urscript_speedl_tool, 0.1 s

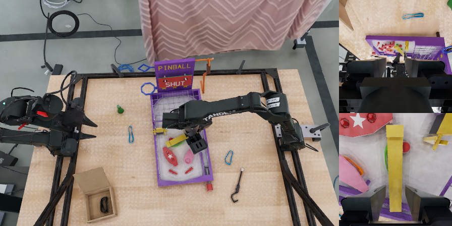R 60 944 351, -1 100 9, -43 -9 90, 33. L -276 779 306, 72 69 0, -1 1 100, 35. Camera 997, -2 90 43, 100 2 0

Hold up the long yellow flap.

speedl(in_tool([0.007, 0.001, 0.001, 0.03, -0.03, 0.00]), a=5) # right
rq_move(164) # right
speedl(in_tool([0.000, 0.000, 0.000, 0.00, 0.00, 0.00]), a=5) # left
rq_move(145) # left
